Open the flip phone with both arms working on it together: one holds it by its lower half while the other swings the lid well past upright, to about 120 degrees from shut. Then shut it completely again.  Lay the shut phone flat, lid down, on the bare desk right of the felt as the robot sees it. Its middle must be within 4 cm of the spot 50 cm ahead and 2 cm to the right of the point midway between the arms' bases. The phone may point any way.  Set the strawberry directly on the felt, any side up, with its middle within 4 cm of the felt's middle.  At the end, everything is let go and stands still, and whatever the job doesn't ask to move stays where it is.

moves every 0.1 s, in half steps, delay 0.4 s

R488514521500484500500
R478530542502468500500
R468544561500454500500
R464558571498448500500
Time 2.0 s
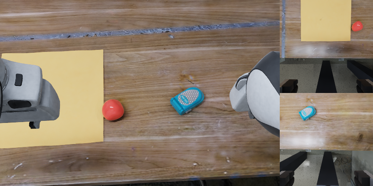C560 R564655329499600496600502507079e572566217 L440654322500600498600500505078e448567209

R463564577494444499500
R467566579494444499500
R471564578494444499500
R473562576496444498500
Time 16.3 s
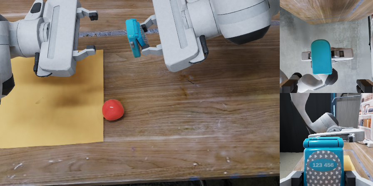C560 R500666381406532488489503599050e581577297 L476662384599483498501492600078e433588301

R481488534505510516500 L510508503491492491500
R487488535507508515500 L506506503493494493500
R489488535507508515500 L502506504492494495500
R491488535507508515500 L502506504494496495500
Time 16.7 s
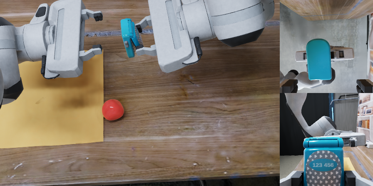C560 R497666381405530490491505599050e581578298 L479662384598479502497496600078e433588301

R491488535507508513500 L502506502494496495500
R491490529505506510500 L502506502494496495500
R494494522503504508500 L502504500496498498500
R497496514
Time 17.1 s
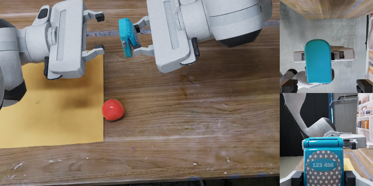C560 R496666381405528491492505600050e581578299 L480663384597478503496497600078e433588301

R499498506
hold
R500498496
R501498494
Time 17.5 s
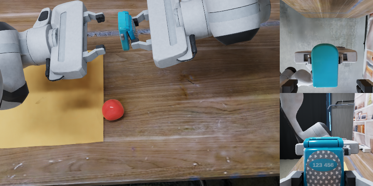C560 R495664385403524494494502600050e582580301 L480663384597476505494500600078e433588302

R503498494
R505498494
R504498496
R504498496
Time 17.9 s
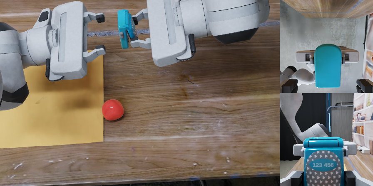C560 R495664386403523494495502600050e582581302 L480664384597476506494500600078e433588302

R504498496
R505498494
R505498494 L500508502499500512500
R503498494 L500516502498500526500
R503500494 L502522500499502536500
R501500494 L505522494498504544500
R501502494 L521510490499506534500
R500502496 L531502489500506524500
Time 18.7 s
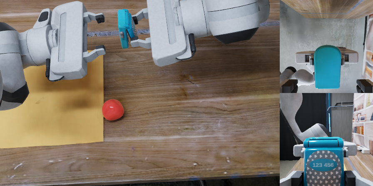C560 R495664386403523495495501600050e582581302 L480665385597478507493501600078e433588301

L531498485501506514500
L530502481499506510500
L526502482499504508500
L524502482499504506500
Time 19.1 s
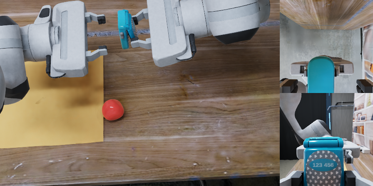C560 R495664386403523494494501600050e582580301 L480668387599492508492501600078e435586300

L520500484
L521498486
L521498488
L521496488
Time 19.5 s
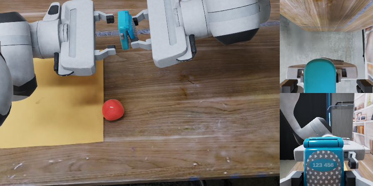C560 R495664385403524494495501600050e582580301 L486668387600496507493500600078e437585299

L519496490
L515494489
L511494491
L507494491
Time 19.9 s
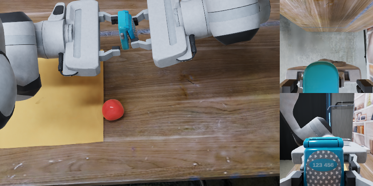C560 R495664385403524494495502600050e582580301 L488668387600496505495500600078e438585300

L505494490
L505494490
L505494490500498502494
L503494490500498502494
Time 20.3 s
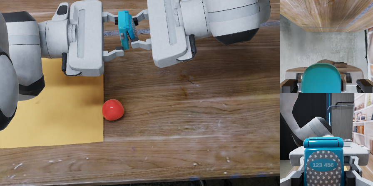C560 R495664385403524494495502600050e582580301 L490668386600497505495500600078e439585300

L501496490500500502489
L499498494500500502489
L496500498500500500489
L496502502500500500489
L496502504500500500489
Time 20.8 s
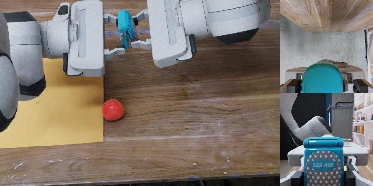C560 R495664385403524494495502600050e582580301 L491668386600497505495500600069e439585299

L498502502500500500489
L498502502500500500494
L500502502500500500494
L500502502500500500494
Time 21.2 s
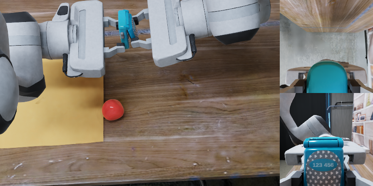C560 R495664386403524495495501600050e582580301 L491667385600498506494501600052e440583298

L500502502500500500504
hold
hold
hold
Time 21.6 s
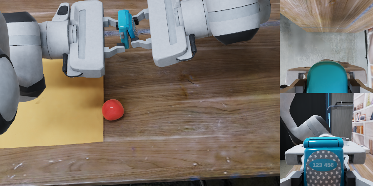C560 R495664386403524495495501600050e582580301 L491667385600498506494501600052e440583298

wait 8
R502500498501498494500 L498502502500500502500
R504500498501498488500 L496502502499500506500
R508498499502498476500 L494500501499500512500
R514496499503498464500 L490500501500500518500
R518490498504498452500 L488494501500502524500
R520484496505500444500 L484490499499502530500
R521480494507500442500 L482486496501502534500
R521478492507500440500 L483484492501502534500
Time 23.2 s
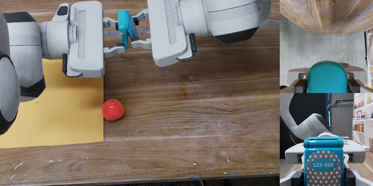C560 R496665386404527494495502600050e581580300 L491668385600499506494501600052e440583298

R521478490507500442500 L483484490501502534500
R521480488507500442500 L485486491501502534500
R519482490509500445500 L485488491501502534500
R519482490509500445500 L487488493501502534500
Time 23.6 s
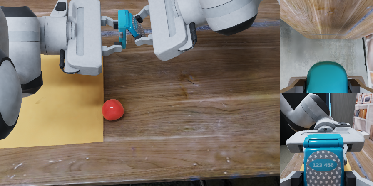C560 R498665387413550494494503600050e576576296 L489668386599510506493502600052e441581295

R517480491509500445500 L487486493499502534500
R515478491509500447500 L485484493499502534500
R513476493509498447500 L484482495499502534500
R510476495509498449500 L484482497499500534500
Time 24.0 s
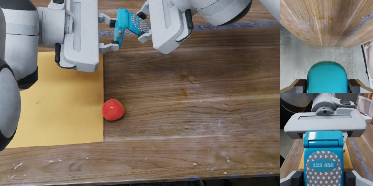C560 R500662387431572494495503600050e570571290 L487667386597524506493501600052e443577291

R510476495508498451500 L486480495499500532500
R509476495508496455500 L486480495498498528500
R506476497506496460500 L488480495498498526500
R504478496505496466500 L488480495496498524500
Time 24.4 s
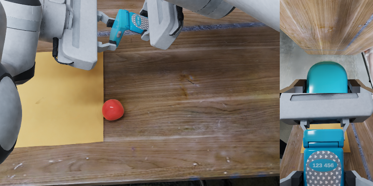C560 R502661386454589496496503600050e566569286 L486667385592538505495501600052e444575288

R502480496504496472500 L488480497496498520500
R502482498504496476500 L488482497496498518500
R500486498506494480500 L488484497497498516500
R498488498505494484500 L488486497497496514500
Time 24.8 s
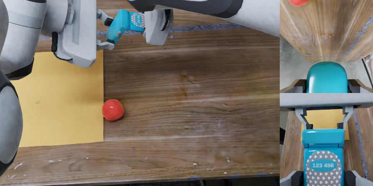C560 R504659386474597498497502600050e564569285 L485666385588548504495500600052e446573285

R498490500505494488500 L488486497497496514500
R498492500503494490500 L488488497495496512500
R498492500503494494500 L490488497495496510500
R496494500502494496500 L490488499495496508500
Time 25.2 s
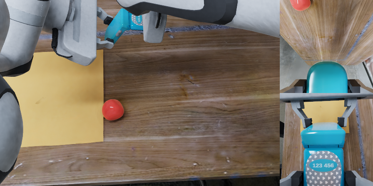C560 R504657386487599498498502600050e562569285 L484665385584554504496499600052e446572283

R496496502504494498500 L488490499495496508500
R496496502504494498500 L488490499495496506500
R496496502504494498500 L490492499495496506500
R496496502504494498500 L490492499495496506500
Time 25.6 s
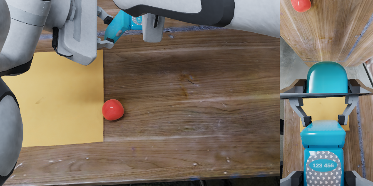C560 R505656386492600499498501600050e561569285 L484664385583556504496499600052e446571282

R496496502504494498500 L492492499496496504500
R496496502504494498500 L492492499498496504500
R498496502504494498500 L492492499498496504500
R498496502504494498500 L492492499
R498498502504494498500 L492494499
R498498502502494498500 L494494499
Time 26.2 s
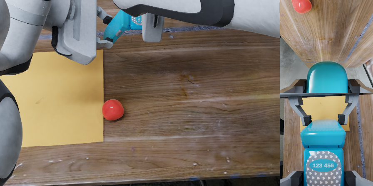C560 R504656386492600498498501600050e561569285 L484664385582557504496500600052e447571281

L496496500
L496496502
L498496502
hold
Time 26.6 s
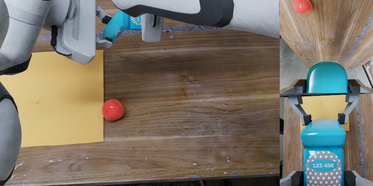C560 R504656386493600499497501600050e561569285 L483664385581558504495500600052e446570281

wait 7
R500502502501496506500 L500498502498500498500
R500504502501496514500 L500500502499500494500
R498510502500496526500 L502502502499500488500
R498514500501496538500 L506504501500500480500
R496518500500498550500 L510508501500500472500
R498520498501500554500 L516510501503502466500
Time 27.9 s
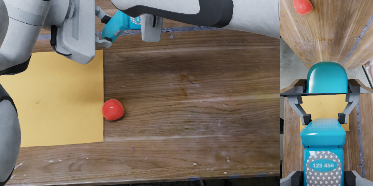C560 R504656386493600499497501600050e561569285 L483663385581558505494500600052e446570281

R498522498501502556500 L518512504505504462500
R498522498503504556500 L522512506508506461500
R496520500503504556500 L522512506508506461500
R494520501503504556500 L521512508510504461500
